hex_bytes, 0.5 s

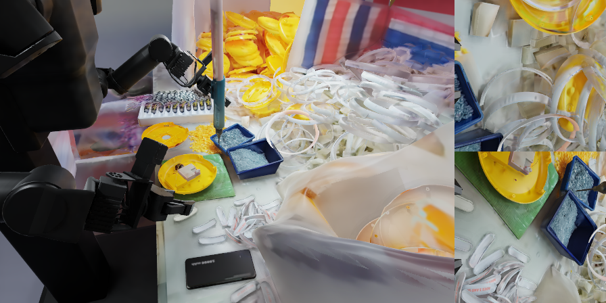R -117 478 452, 46 64 61, 82 -3 -57, 60. L -10 457 954, 73 68 -3, 15 -20 -97, 39. Camera 613, 0 59 81, 100 1 0

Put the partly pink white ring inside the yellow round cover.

8C15CF87AA507A062971199FAFB97E7F475762EA57
